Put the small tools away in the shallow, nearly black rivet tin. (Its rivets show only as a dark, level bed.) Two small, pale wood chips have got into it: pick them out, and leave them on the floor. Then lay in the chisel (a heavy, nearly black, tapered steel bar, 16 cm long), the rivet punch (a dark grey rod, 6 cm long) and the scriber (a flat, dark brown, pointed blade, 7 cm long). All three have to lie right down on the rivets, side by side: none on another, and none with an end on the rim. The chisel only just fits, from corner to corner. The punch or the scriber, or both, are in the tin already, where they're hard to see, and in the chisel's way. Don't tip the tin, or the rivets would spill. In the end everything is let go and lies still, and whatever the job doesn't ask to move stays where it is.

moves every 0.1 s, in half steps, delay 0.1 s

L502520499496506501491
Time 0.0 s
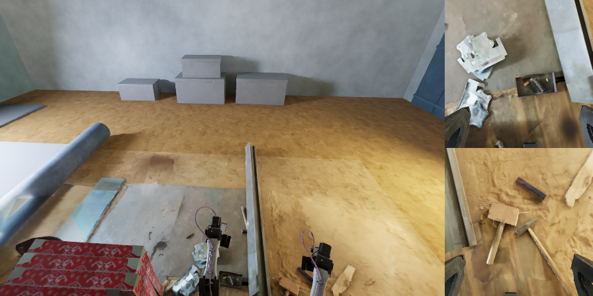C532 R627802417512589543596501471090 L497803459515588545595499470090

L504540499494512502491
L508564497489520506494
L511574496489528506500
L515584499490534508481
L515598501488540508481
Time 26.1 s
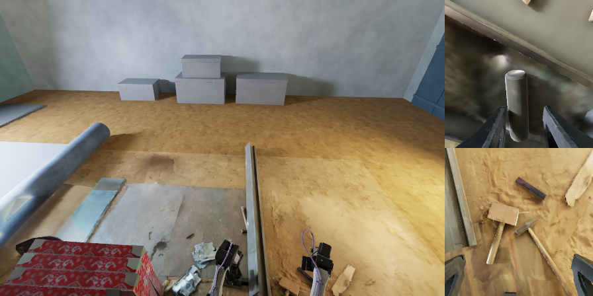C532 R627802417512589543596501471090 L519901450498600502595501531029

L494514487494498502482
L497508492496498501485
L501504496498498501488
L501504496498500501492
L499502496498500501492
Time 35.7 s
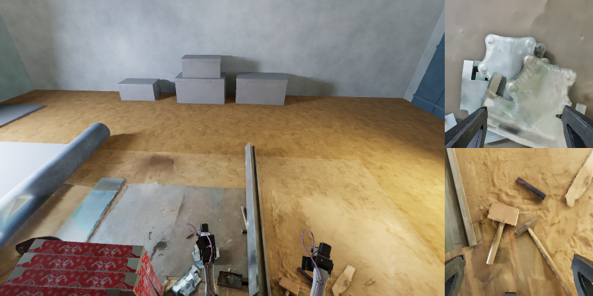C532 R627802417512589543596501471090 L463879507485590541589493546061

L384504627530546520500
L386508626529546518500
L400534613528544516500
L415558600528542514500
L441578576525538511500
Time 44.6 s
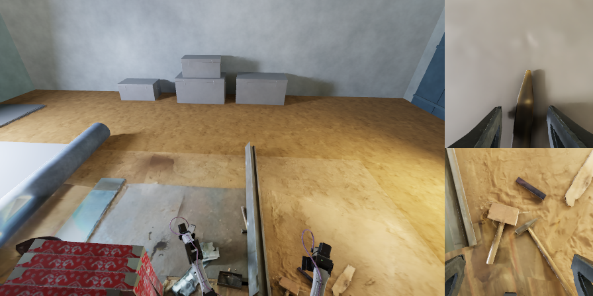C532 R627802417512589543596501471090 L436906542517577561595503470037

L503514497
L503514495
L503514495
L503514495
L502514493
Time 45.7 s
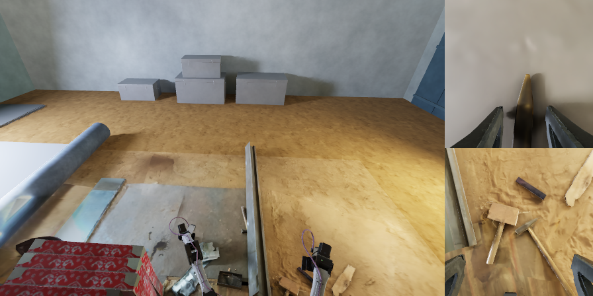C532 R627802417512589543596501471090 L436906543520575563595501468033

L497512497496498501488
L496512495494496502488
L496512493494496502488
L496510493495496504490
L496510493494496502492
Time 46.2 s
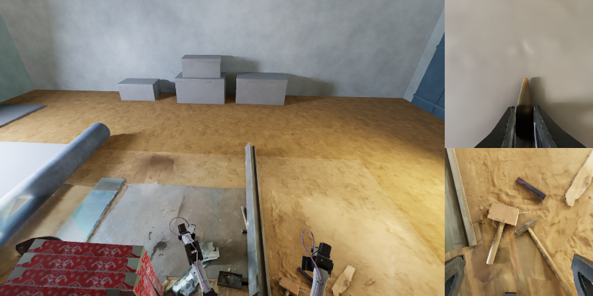C532 R627802417512589543596501471090 L437906544522574563594500467015

L495512491494496502495
L493510492494496502495
L496512493494496502504
L496510493495496504500
L496510493494496502500
L496510493494496502500
L493512492495496504500
L496510493495496504500
L495512491494496502500
L493512492494496502500
L495490491495496504500
L495470491495496504500
L503446482494502502500
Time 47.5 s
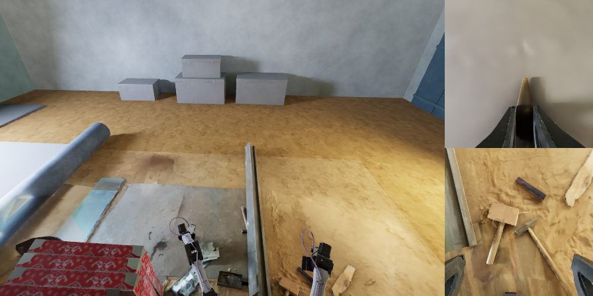C532 R627802417512589543596501471090 L437906544521574563594501467014

L507420477492510503500
L522390463492524503500
L530358458497536503500
L548332442503548503500
L561306436514558504500
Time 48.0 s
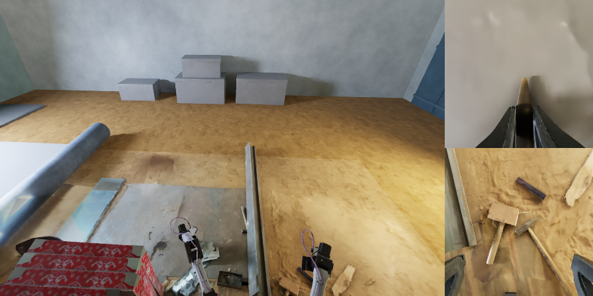C532 R627802417512589543596501471090 L442904533528582550591495458014

L575318422520564502500
L584344415523568501500
L594382403522570501500
L602410395519570500500
L606420393519570500500
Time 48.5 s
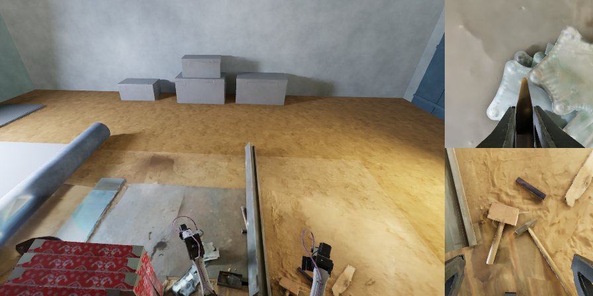C532 R627802417512589543596501471090 L456889511544583534569493428014

L610418398521572499500
L609416403523572501500
L606418402523570499500
L603424398521568499500
L602432395519568500500
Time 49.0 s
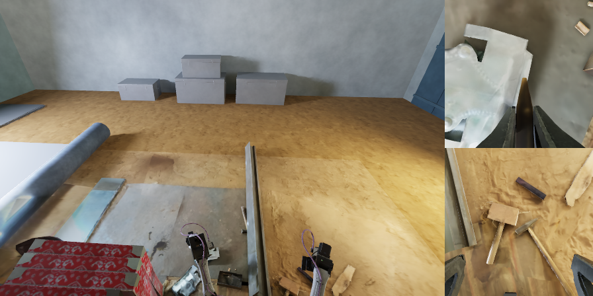C532 R627802417512589543596501471090 L476886485555583511533491406014

L600440389519566500500
L599446385517566501500
L591454392516562503500
L584460403516558503500
L566486426516550503500
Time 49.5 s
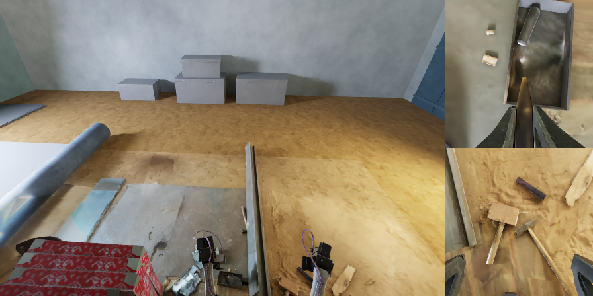C532 R627802417512589543596501471090 L496883459556582488490492401014

L549510446517544501500
L530528475517532501500
L519538494516524499500
L510524505515514499500
L508506510512508498500
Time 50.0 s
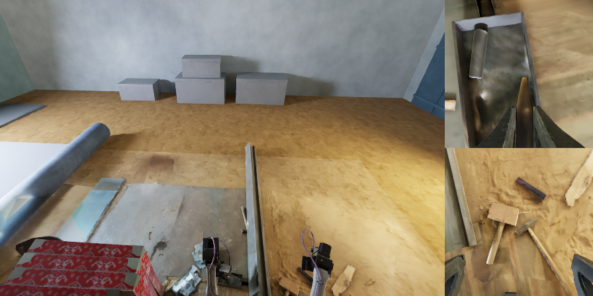C532 R627802417512589543596501471090 L504890447550583476466494406014

L504486513512504498500
L504480513509502497500
L506480511508500497500
L507478508505500496500
L505480509505500496500
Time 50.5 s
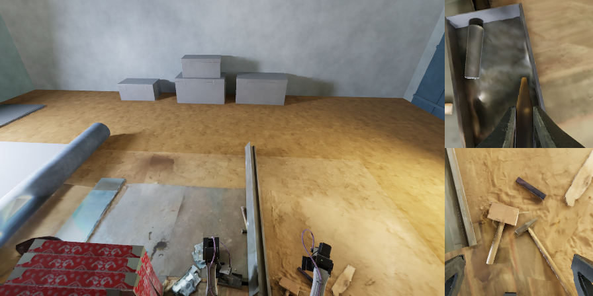C532 R627802417512589543596501471090 L504892447549584477463496407014

L505480509
L506482506
L505486503
L506492498
L505496496
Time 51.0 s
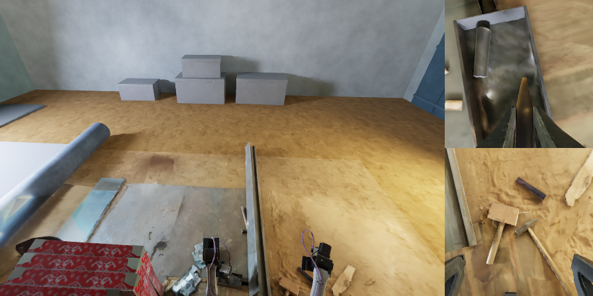C532 R627802417512589543596501471090 L504890449550584480463499407014

L504498499
hold
hold
hold
hold
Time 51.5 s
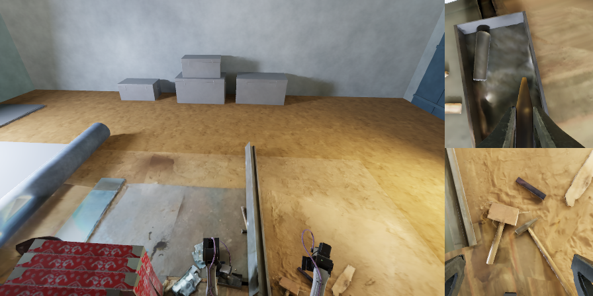C532 R627802417512589543596501471090 L505889448551583479463499407014

L499520503499498498500
L499536504498498494500
L499538504498498494500
L497546505
L496542508
L495536510
L494536508
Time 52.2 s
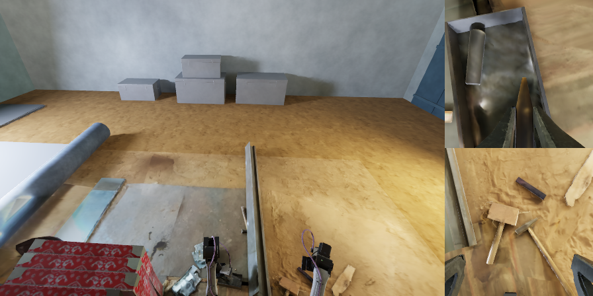C532 R627802417512589543596501471090 L506894448553582477463498407014

L492534509
L494536506
L493532504
L492528507
L489528506
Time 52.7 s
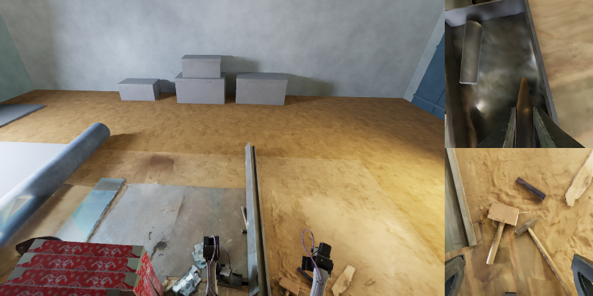C532 R627802417512589543596501471090 L506898448553582477463498407014

L487528506
L487530504
L489526504
L491522503
L491518503
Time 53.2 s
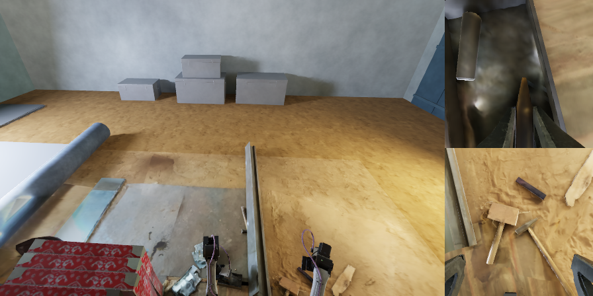C532 R627802417512589543596501471090 L505900448553582478463499407014

L491516503
L492514501
L496508499
L498504501
hold
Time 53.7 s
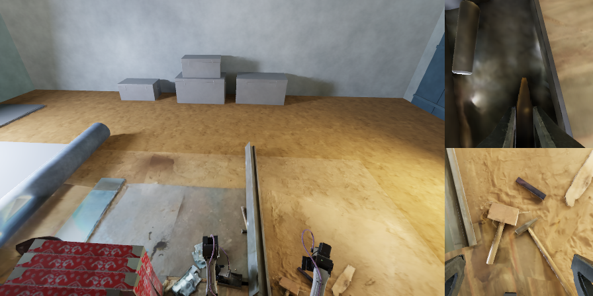C532 R627802417512589543596501471090 L504902449553582479464499407014

hold
hold
R507516508498512501500 L499500498500500500514
R513534519498524501500 L499500498500498500509
R521556531496540501491 L499500498500498500505
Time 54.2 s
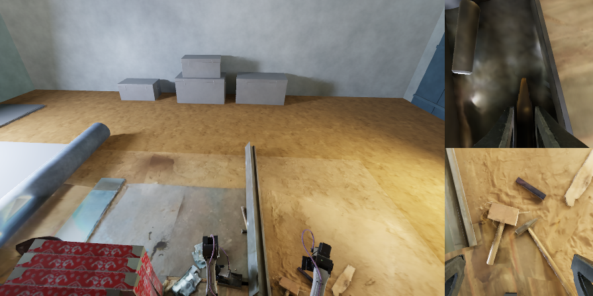C532 R627803417513589543595501469090 L504902449553582479464499407021

R528570541495550504491
R538580551497564503494 L501488497
R545584554499572503500 L501478497
R546588556498578501491 L501468497
R549586558500580500491 L501458497
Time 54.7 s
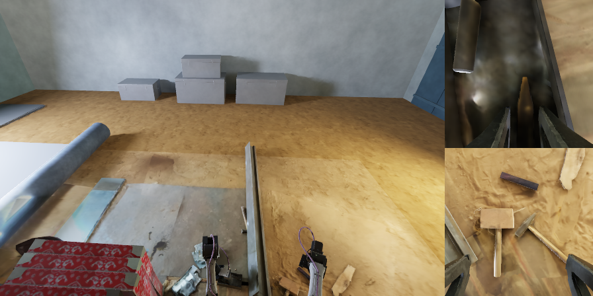C532 R630818424521593531582500443079 L504902449554582479464500407023

R549588558500582500486 L502450499
R547590554503584501491 L502448499
R544590551503584501495 L501440497
R542586551503582501500 L503434495
R542580556504582501491 L503424508497492503500
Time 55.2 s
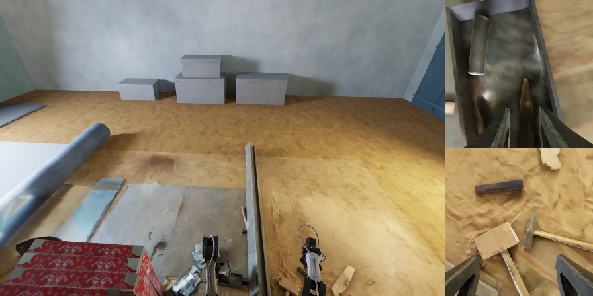C532 R637838434529595513547497412063 L504895450553582480464500407023

R542574558506582498491 L504418518498486507500
R541576554506580498495 L505424534499468515516
R540580550504580501500 L506434542499452522516
R538584546503580501490 L506450551496440527518
R539586542501582502490 L504464558493434530509
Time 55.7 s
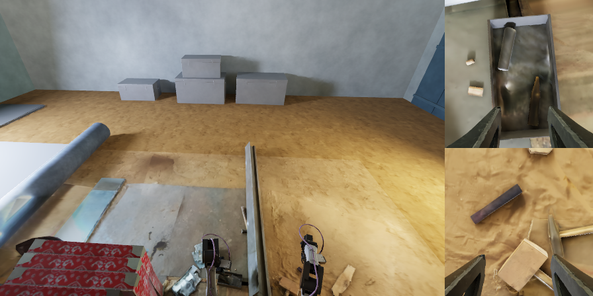C532 R644856447529596500503500400053 L504883455551585488478499402040

R535588535499582504495 L503472566494430532514
R534592527497582505500 L500472578494428534509
R531592523496582508500 L499466587496428533514
R525594523497580509500 L498464589498426532509
R518594515496578512500 L496466583494426532514
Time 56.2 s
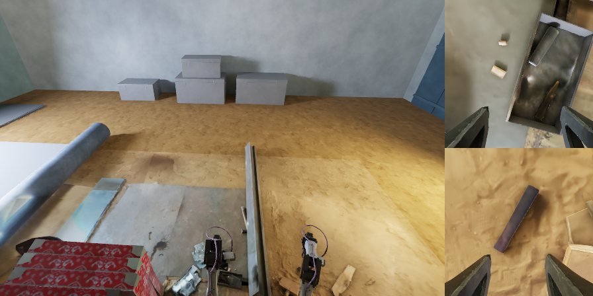C532 R652874461526596492458504410045 L506879465538592498517491402061

R510596505494576513500 L496472571487426530509
R500590487491560511500 L496478565482426529514
R491584473489546510500 L495484556477426527509
R483556461485528511500 L497482554475426525514
R486530471490518508500 L496480552475426525509
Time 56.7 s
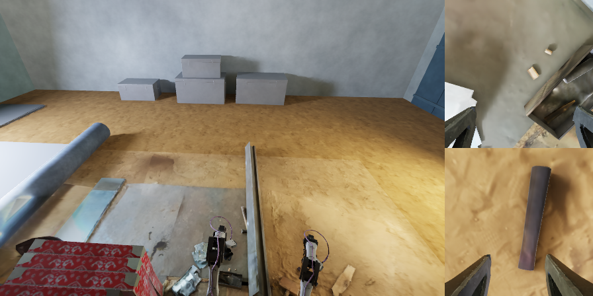C532 R655891467518597487428504431045 L507874480523597504557490418082

R491512478491510505500 L497478549474428523505
R492508477491506503500 L498480545471428520500
R494508477491504503500 L499480542468428519500
R494508477491504503500 L501480540467428515500
R494508477491504503500 L501478534465430514500
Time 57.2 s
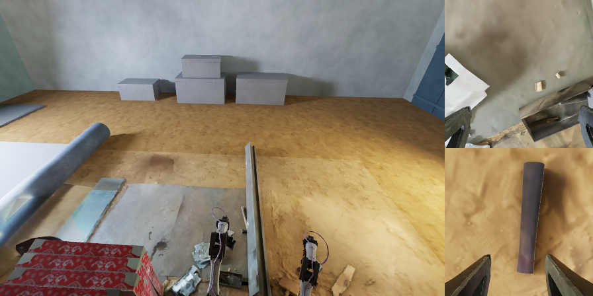C532 R655892466517598486425504434045 L509870495515599497586486451088

R493508479491502503500 L499478530464430512500
R494508483492500503500 L500484506470450510500
R496506489 L497490484477466508500
R498506494 L493494466481482506500
L495494478489490504500
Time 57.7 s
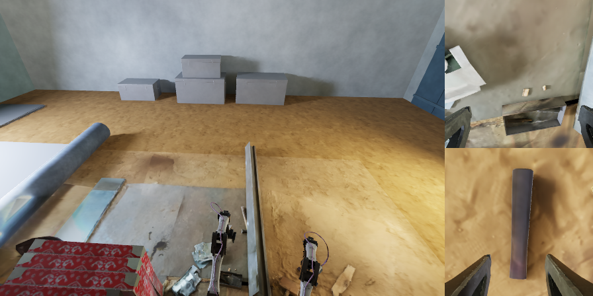C532 R654893463515597482424500435045 L510868502513598487597485481088

L497494491495494504500
L497496497499494503500
L498496501
L497496503
R503500503 L497496503
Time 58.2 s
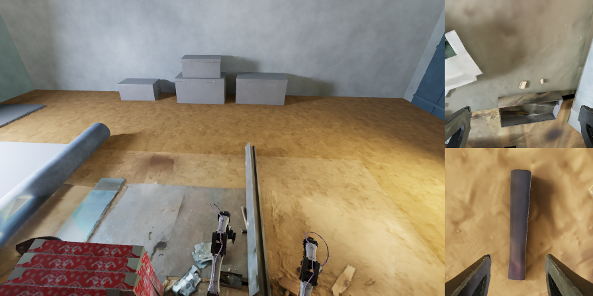C532 R654893463515597482424499435045 L510868499513598483598485485088

R503500503 L497496503
R503498503 L497496503
R503498501 L499496503
L499496503
L499498503
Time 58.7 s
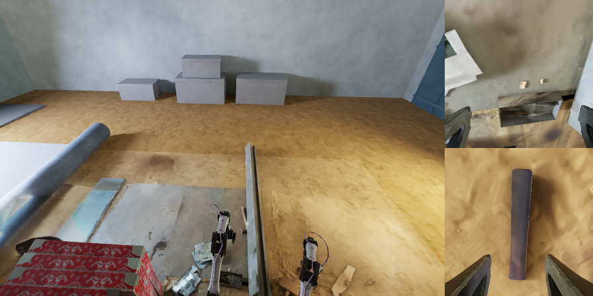C532 R654893463515597482424500435045 L510868499513598483598485486088

L499498503
L499496503
L499496503
L501494502
L501494502
L501494502
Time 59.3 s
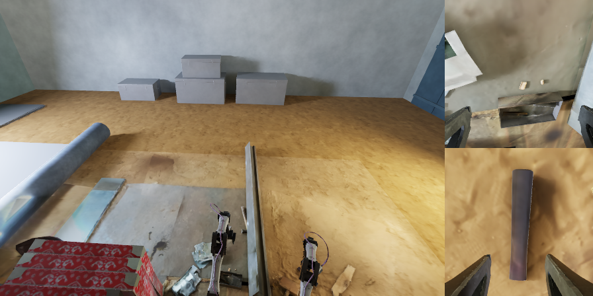C532 R654893463515597482424500435045 L510868500513598483598485486088

L501494502
R501496502 L501494502
R501496502 L501494502
R501496502 L501494502
R501496502 L501494502
R501496502
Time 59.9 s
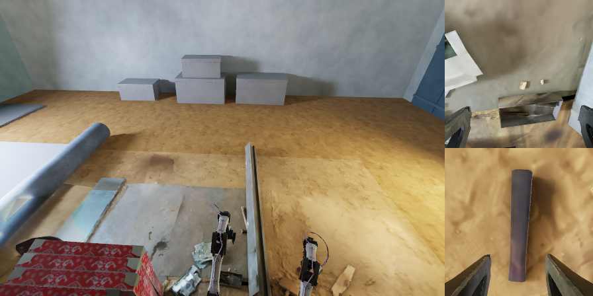C532 R654894463515597482424500435045 L510868500513598484598485486088

R501496502
R501496502
R501496502
R506522494500504500500
R512544485500506500500
R511548484500506500500
R511554484500508500500
R511548494504506499500
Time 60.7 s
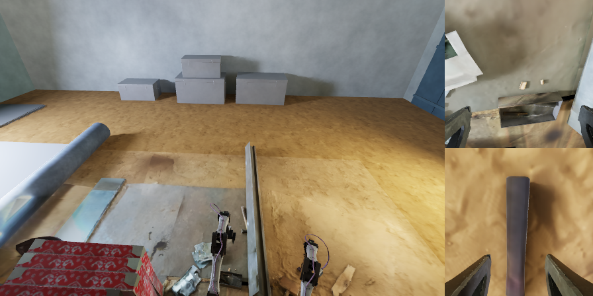C532 R655898460514597480423498436045 L510868500513598484598485486088

R508548497504506499500
R502548493
R500546494
R497548491
R494550489
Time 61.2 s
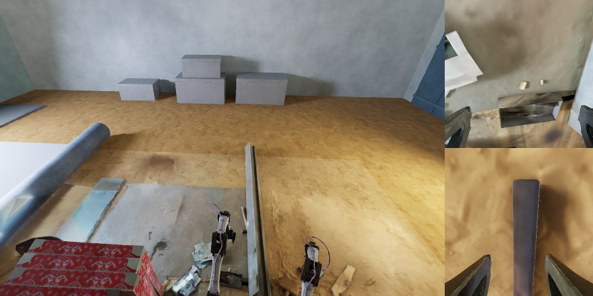C532 R658902461515597483422501438045 L510868500513598484598485486088

R492550488
R492546488
R494542489
R494542489
R494538487
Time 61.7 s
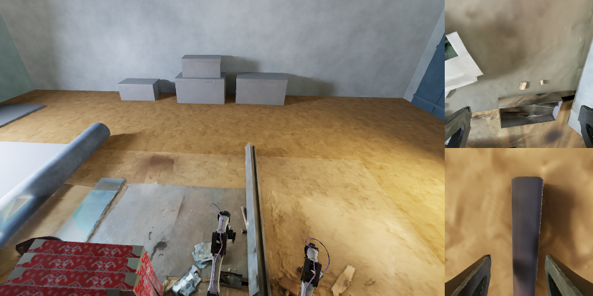C532 R658906461515597483422501438045 L510867500513598484598485485088

R494534489
R492528490
R492528488
R492526488
R492526488
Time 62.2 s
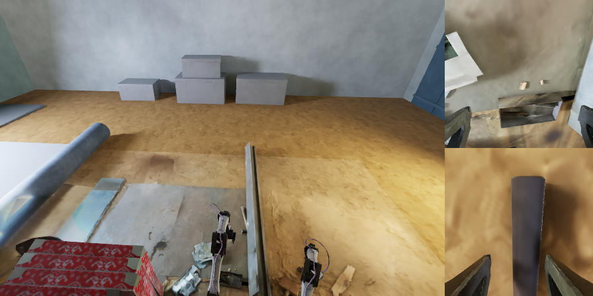C532 R658908461515597483422502438045 L510867500513598484598485485089

R492524488
R493518492
R497508497
hold
R499496504
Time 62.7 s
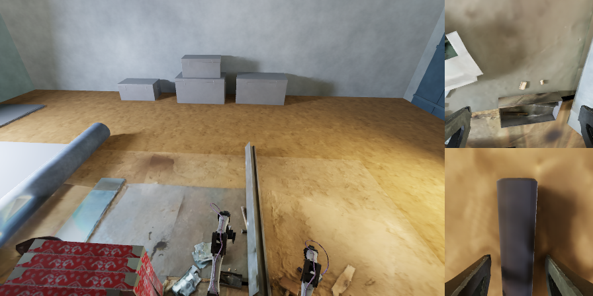C532 R657911459514597481421499438045 L510867500513598484598485486088

R499496504
R499496504
R501496504
R499496503
R499496503
R499496504
R501496502
R501496502
R501496502
R501496502
R501496502
R501496502
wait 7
R501498502502500499460
R501498502502500499460
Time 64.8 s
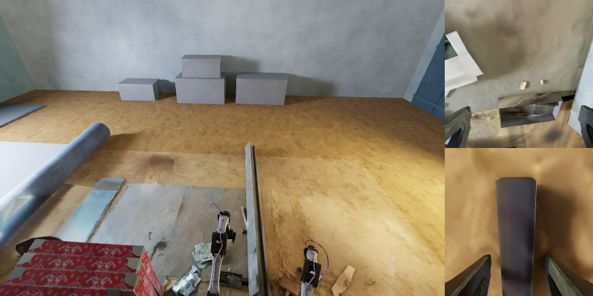C532 R657911459514597481421499439036 L510867500513598484598485486089

R501496502500500500474
R500496500500500500474
R500496500500500500474
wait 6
R500484500
R500470500
R500454500
R500440500
R501424502
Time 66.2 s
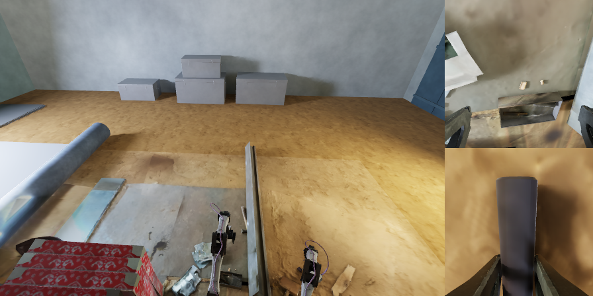C532 R657911459514597481421500439027 L510867500513598484598485486089

R501408502
R504388505
R510370511504500494490
R503350516508484493490
R494340513510468492490
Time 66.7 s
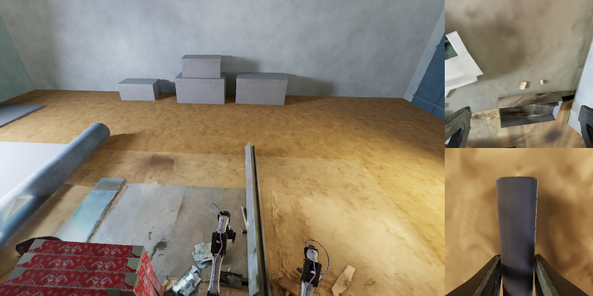C532 R654907456510597478421494439027 L510867500513598484598485486089

R475336506510448492490
R461340509511434494490
R451350516513424494490
R447358519515420493490
R444368514515418493490
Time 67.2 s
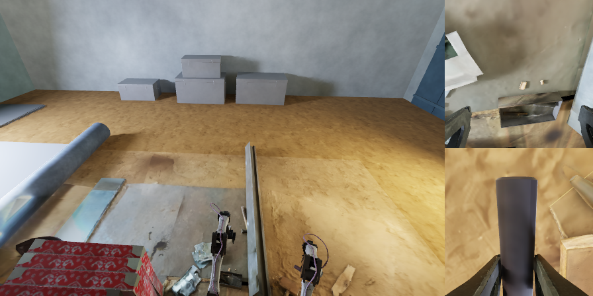C532 R646886452512598482443492418027 L510867500513598484598485486089

R442376511515420495490
R435386507515420495490
R427398509516420497490
R418412508516420497490
R412426508516420497490
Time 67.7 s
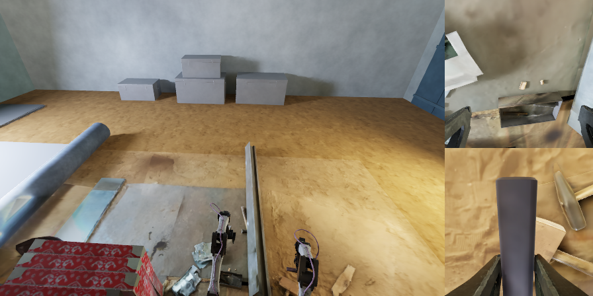C532 R630871448514599491488493401027 L510867500513598484598485486089

R408440507516420499490
R406450508516422499490
R407456512519422500490
R408458514519422500490
R406458514520422502490
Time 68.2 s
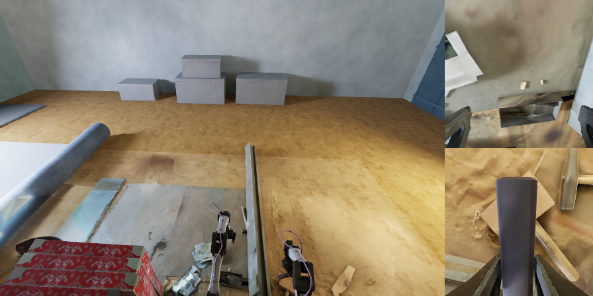C532 R610868441512599497536493407027 L510867500513598484598485486089

R404458515520424502490
R399460519520424502490
R397462519518424503490
R394464523516424505490
R392466525516424505490
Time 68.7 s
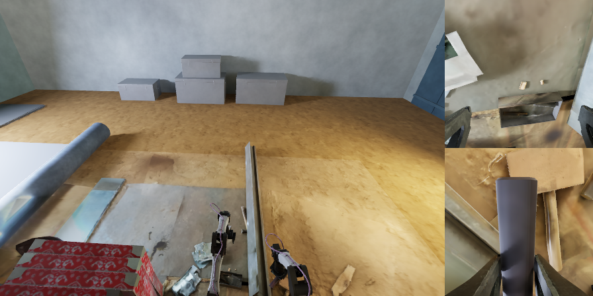C532 R590867437508600501575495434027 L510867500513598484598485486089

R392466529517424507490
R389466533515424508490
R385464540513424508490
R382464550513424508490
R378470559513424508490
